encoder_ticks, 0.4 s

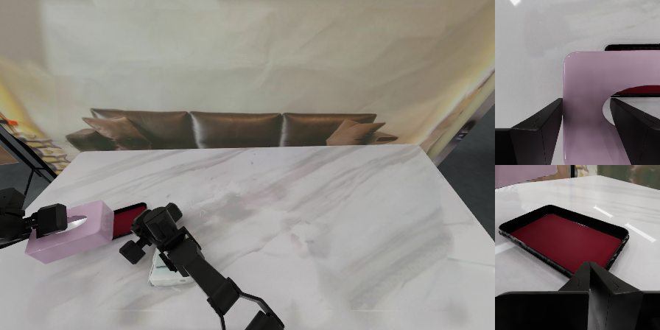R joints 46 163 131 10 -11 -5, 489 326 27, 51 78 -36, 84 -54 0, 0. L joints 37 117 107 -54 6 15, 404 509 149, 40 18 -90, 36 -93 -2, 40. Camera 157 -10 617, 71 0 -70, -1 -100 -1
2569,3907,3543,2166,1927,1997,0,2474,3382,3265,1431,2114,2221,40

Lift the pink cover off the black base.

2567,3910,3548,2159,1924,1995,0,2502,3338,3191,1451,2120,2247,34
